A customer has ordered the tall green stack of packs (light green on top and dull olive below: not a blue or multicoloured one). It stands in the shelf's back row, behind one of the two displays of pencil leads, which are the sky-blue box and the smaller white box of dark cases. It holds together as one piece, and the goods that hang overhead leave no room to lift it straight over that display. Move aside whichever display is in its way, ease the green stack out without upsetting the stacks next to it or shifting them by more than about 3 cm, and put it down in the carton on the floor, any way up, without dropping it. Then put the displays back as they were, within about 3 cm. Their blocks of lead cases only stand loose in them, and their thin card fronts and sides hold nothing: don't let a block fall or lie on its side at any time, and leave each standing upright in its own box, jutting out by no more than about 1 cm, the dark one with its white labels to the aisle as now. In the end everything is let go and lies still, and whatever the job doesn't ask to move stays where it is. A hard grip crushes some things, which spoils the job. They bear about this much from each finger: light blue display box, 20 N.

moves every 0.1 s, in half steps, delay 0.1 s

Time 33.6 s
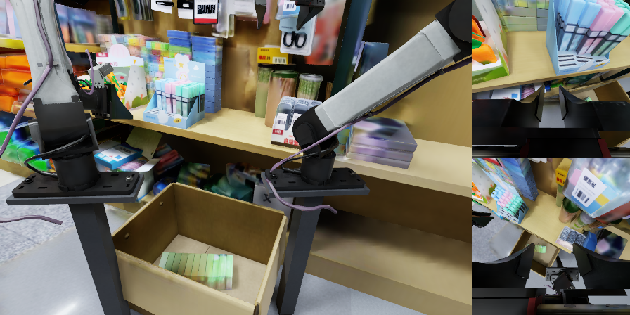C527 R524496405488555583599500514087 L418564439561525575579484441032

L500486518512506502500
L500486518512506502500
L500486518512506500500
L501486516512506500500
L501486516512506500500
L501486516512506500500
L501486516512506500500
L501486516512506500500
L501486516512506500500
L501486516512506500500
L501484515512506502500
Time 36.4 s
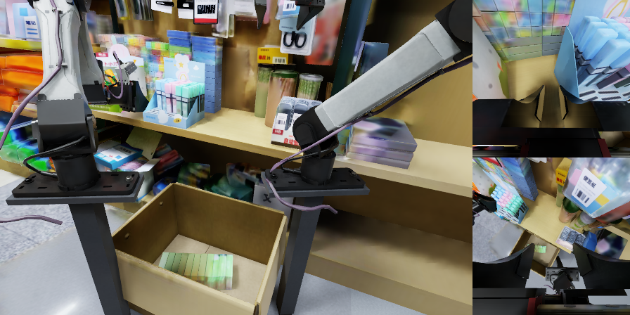C527 R524496405488555583599500514087 L428564467566517573575488435032

L531506506498490500509
L541496490502490500508
L557484483504494501500
L574478477
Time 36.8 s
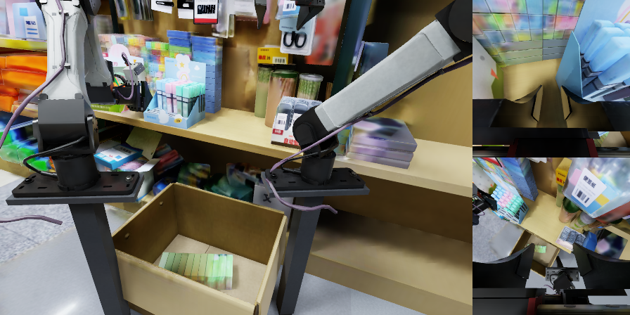C527 R524496405488555583599500514087 L432565469562518576578488439041

L581472474
L576472471
L569472471507498497500
L567472471507498497500
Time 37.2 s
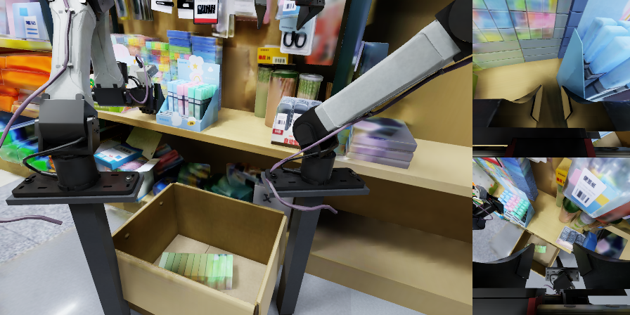C527 R524496405488555583599500514087 L444566465563519575577488438042

L567470471507498497500
L570470470507498497500
L568470469507498497500
L563470470507498495500
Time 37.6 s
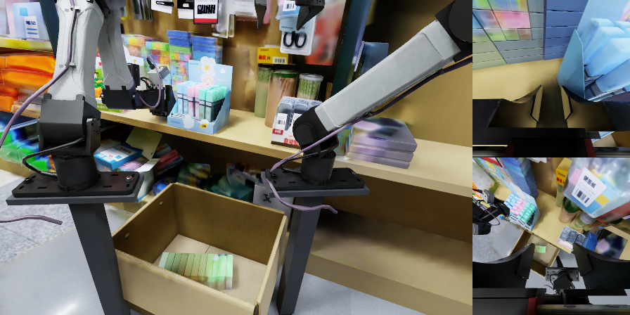C527 R524496405488555583599500514087 L455566461563519575577488438042

L557470473507496495500
L546470477507496495500
L541468480507496495500
L513472484503500496500
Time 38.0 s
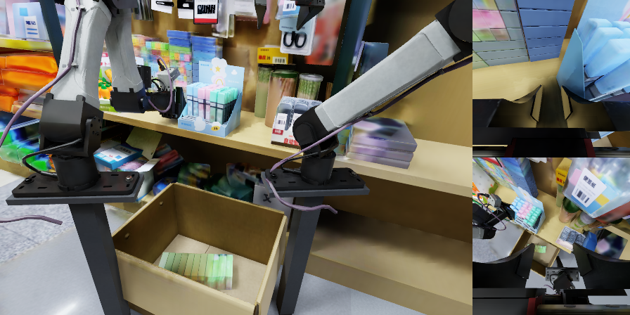C527 R524496405488555583599500514087 L463566457563519575577488438042

L492476488500504498500
L466470477500504500500
L452466464498506502500
L439456449499502506509
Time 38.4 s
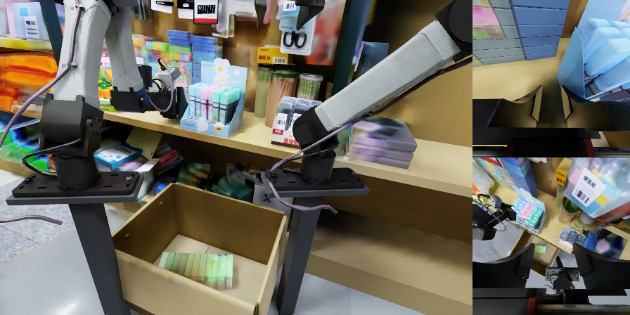C527 R524496405488555583599500514087 L462565455564520574577486437042

L438448442500500508509
L454454448502502509506
L456452438500500512511
L452450425495500515511
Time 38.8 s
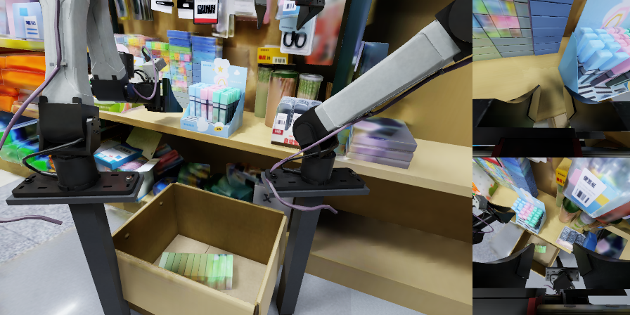C527 R524496405488555583599500514087 L453558448563522575578486439053

L466442399492498521519
L485436387492498527513
L506454381486498530517
L512476384479496530510
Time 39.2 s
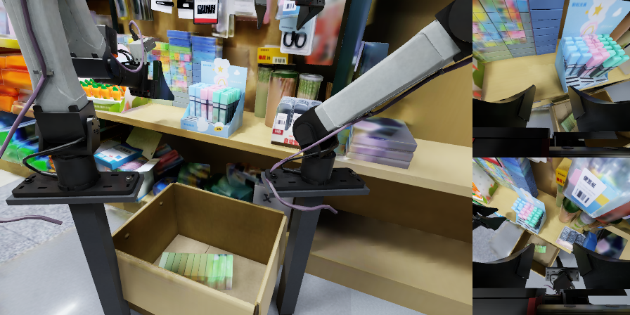C527 R524496405488555583599500514087 L449544436560526576580494440075

L504510411477494524510
L493534435476492519500
L487542456478492516500
L488530467485494513500
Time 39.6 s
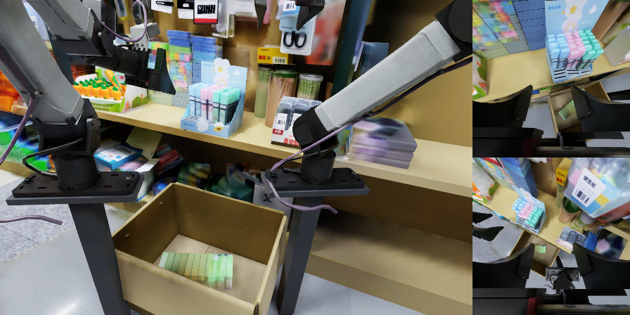C527 R524496405488555583599500514087 L451539424557536574580496440086

L490512478496494511500
L490502488500496510500
L491500494504496509500
L491498496504498509500
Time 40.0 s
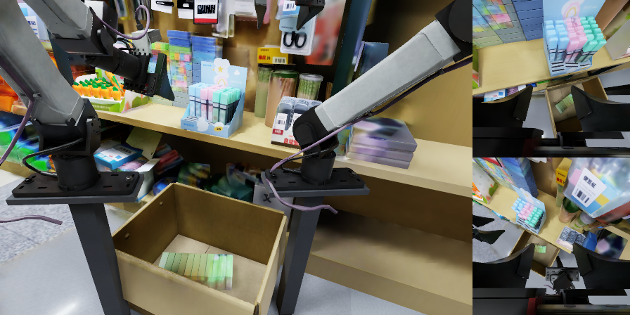C527 R524496405488555583599500514087 L451542421555542572581494441086

L492494498507498507500
L492494498507498507500
L492492500509498508500
L493490503509498508500
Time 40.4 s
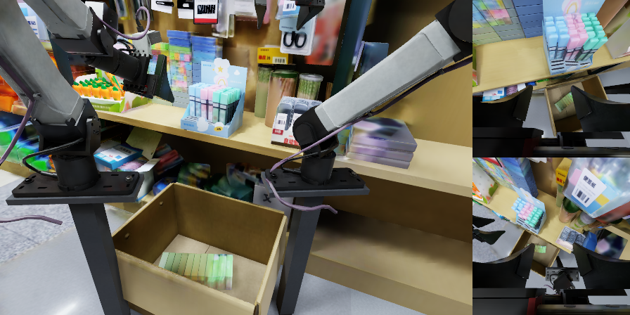C527 R524496405488555583599500514087 L451543420555543571581494441086

L493490503509498508500
L493490503509498508500
L491490502509498506500
L491490502509498506500
L491490502509498506500
L491490502509498506500
L491490502509498506500
L491490502509498506500
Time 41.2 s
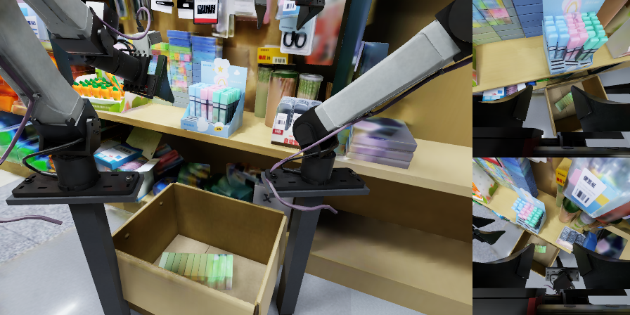C527 R524496405488555583599500514087 L451543420555543571581494441086

L493490503509498506500
L494496501505498505500
L496502501
L496504499
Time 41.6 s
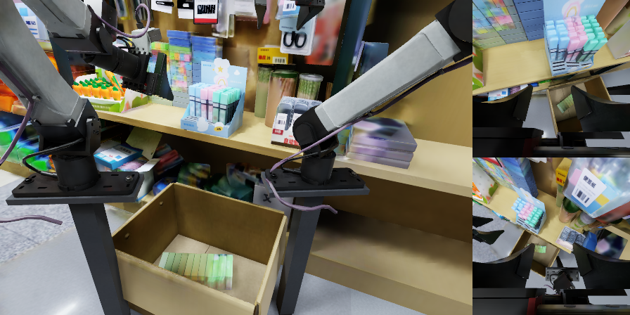C527 R524496405488555583599500514087 L451541420554542573581497441086

L498504500
L498504500
L498504500
L498504500
L498504500
L498504500
L498504498
L498504498
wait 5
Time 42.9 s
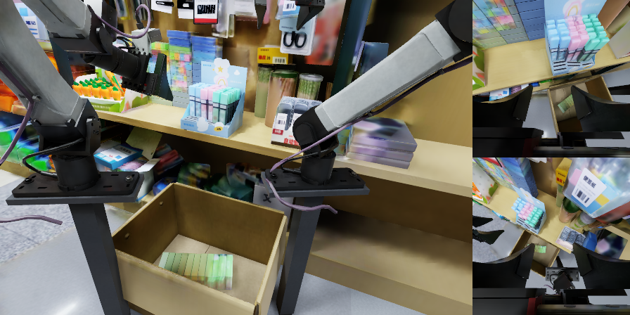C527 R524496405488555583599500514087 L450542421553542573581498442086

hold
hold
hold
hold
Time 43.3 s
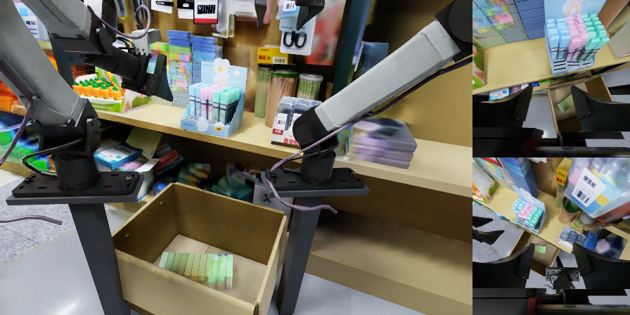C527 R524496405488555583599500514087 L450542420553542573581498442086

done
